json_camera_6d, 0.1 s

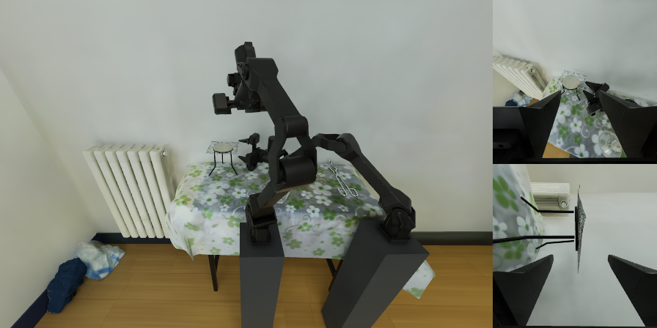R -28 -75 904, -87 -28 41, 5 -87 -50, 86. L -31 -192 654, -25 10 96, 95 -14 26, 60. Camera 520, 0 -87 -49
{"right": {"position": [-0.028, -0.075, 0.904], "rotation": [-0.494, 0.415, -0.764, 0.045, -0.865, -0.500], "gripper": 0.086}, "left": {"position": [-0.031, -0.192, 0.654], "rotation": [-0.162, -0.985, 0.060, 0.954, -0.140, 0.264], "gripper": 0.060}}

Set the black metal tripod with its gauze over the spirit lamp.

{"right": {"position": [-0.030, -0.076, 0.903], "rotation": [-0.496, 0.422, -0.759, 0.045, -0.860, -0.508], "gripper": 0.086}, "left": {"position": [-0.031, -0.192, 0.654], "rotation": [-0.161, -0.985, 0.060, 0.955, -0.140, 0.263], "gripper": 0.060}}
